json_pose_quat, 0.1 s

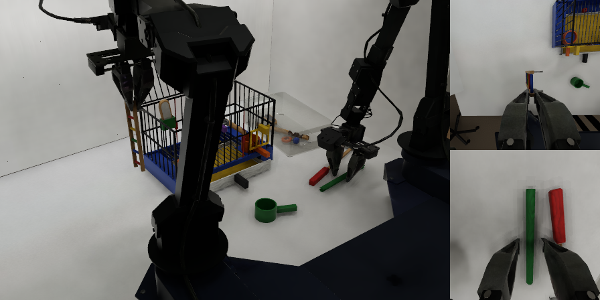R 185 -260 17, 0 13 -99, 99 12 1, 34. L 266 253 314, 14 0 -99, -1 -100 0, 6. Camera -485 553 668, 72 -48 -50, -56 -83 0
{"right": {"position": [0.185, -0.260, 0.017], "rotation": [0.043, -0.663, -0.746, -0.048], "gripper": 0.034}, "left": {"position": [0.266, 0.253, 0.314], "rotation": [0.000, -0.997, 0.006, -0.072], "gripper": 0.006}}

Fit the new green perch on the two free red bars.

{"right": {"position": [0.186, -0.259, 0.016], "rotation": [0.044, -0.662, -0.747, -0.048], "gripper": 0.035}, "left": {"rotation": [0.000, -0.997, 0.006, -0.073], "gripper": 0.000}}
